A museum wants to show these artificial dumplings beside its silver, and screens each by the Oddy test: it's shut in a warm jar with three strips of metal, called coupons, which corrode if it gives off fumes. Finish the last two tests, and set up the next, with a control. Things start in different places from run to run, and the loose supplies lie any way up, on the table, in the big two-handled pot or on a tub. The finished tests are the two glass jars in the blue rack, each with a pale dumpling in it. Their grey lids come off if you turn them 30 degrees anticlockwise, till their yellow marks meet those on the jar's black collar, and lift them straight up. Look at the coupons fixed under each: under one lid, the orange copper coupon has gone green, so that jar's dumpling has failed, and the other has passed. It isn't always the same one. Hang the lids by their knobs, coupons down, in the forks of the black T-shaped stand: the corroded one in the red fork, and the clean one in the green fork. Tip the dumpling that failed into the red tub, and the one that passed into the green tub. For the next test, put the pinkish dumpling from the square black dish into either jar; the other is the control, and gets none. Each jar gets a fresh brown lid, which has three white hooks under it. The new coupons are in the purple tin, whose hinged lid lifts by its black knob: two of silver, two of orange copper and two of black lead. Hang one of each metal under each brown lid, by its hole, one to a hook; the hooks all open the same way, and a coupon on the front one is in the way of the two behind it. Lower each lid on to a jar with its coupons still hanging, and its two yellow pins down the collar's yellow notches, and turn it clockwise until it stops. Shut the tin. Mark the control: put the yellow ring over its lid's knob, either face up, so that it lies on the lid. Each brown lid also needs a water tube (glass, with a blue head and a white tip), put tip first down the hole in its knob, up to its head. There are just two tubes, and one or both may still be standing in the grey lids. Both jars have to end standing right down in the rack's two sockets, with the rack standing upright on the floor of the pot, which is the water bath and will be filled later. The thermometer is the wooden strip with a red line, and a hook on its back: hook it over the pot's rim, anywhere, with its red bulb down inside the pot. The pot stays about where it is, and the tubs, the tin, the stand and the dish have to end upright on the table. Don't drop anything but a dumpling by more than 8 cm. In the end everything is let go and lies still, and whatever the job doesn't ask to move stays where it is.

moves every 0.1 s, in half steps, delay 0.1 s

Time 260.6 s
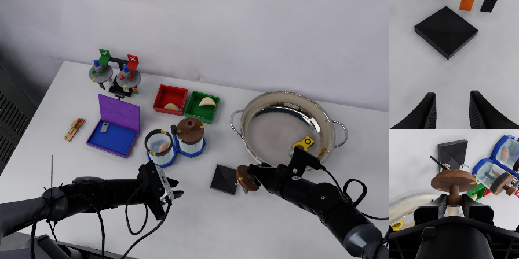C561 R532674318464578550416449518026 L484677310574560529546487412024

L337504589509424512500
L338504591507422513500
L338504592503424514500
L338504592499426515500
L343502596497430515500
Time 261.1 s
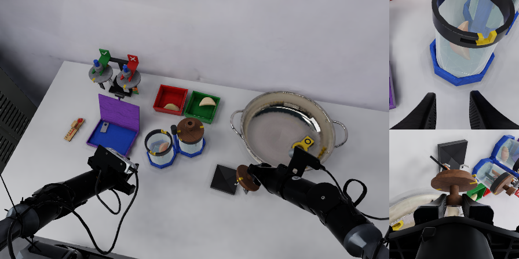C561 R532674318464578550416449518026 L452677327544563564584495446024

L346502601495434513500
L362502600492446512500
L379502594494454510500
L415504580495470507500
L441506568495480507500
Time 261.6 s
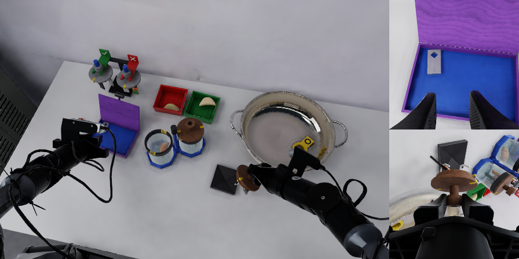C561 R532674318464578550416449518026 L425677347512566574598501483024

L473506557495492505500
L497508550495500505500
L514524546493504504500
L524540544489508504500
L517550533484506503500
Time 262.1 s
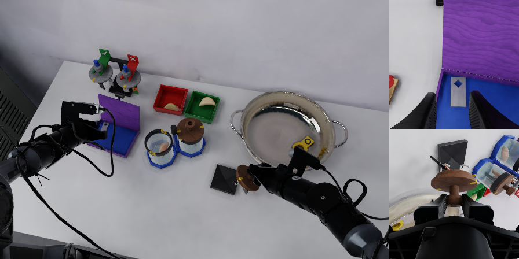C561 R532674318464578550416449518026 L423679359509569572599502485024

L507554521484502503500
L500538508488500503500
L496520501493500504500
L494506501
L494502499
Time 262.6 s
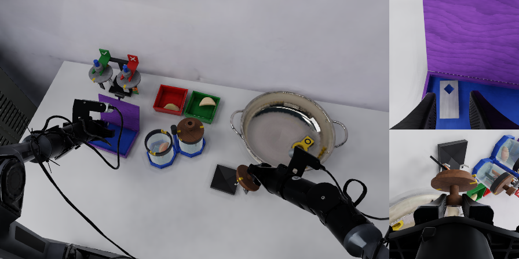C561 R532674318464578550416449518026 L426686362511573567599501483024

L494502499
L494502499
L496502499
hold
hold
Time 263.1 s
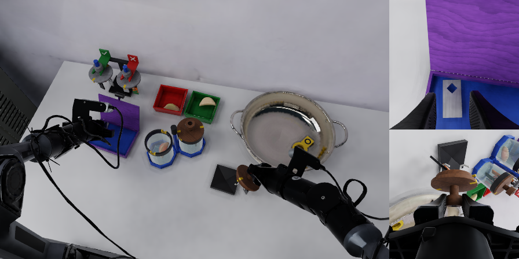C561 R532674318464578550416449518026 L425687362510574566598502483024

hold
hold
L500506502
L501512504
L499518504
L501518504
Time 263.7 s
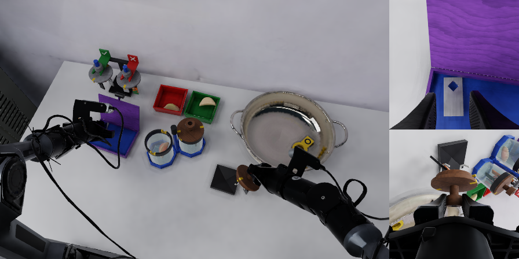C561 R532674318464578550416449518026 L425688362509575565599503483024

L503516505
L503516505
L505516503
L504516501
L504516499
